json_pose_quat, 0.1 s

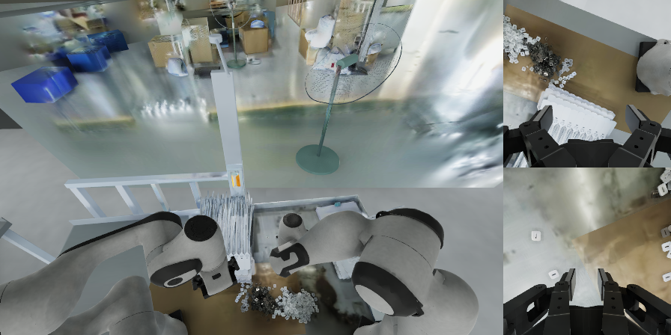R 320 -84 45, 0 0 -100, -94 33 0, 28. L 128 168 314, -2 2 -100, -45 89 3, 85. Camera -113 26 1083, 70 5 -71, 4 -100 -3
{"right": {"position": [0.320, -0.084, 0.045], "rotation": [0.002, 0.578, -0.816, 0.001], "gripper": 0.028}, "left": {"position": [0.128, 0.168, 0.314], "rotation": [0.007, 0.231, -0.973, -0.012], "gripper": 0.085}}

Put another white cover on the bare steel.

{"right": {"position": [0.285, -0.076, 0.048], "rotation": [0.002, 0.579, -0.815, 0.002]}}
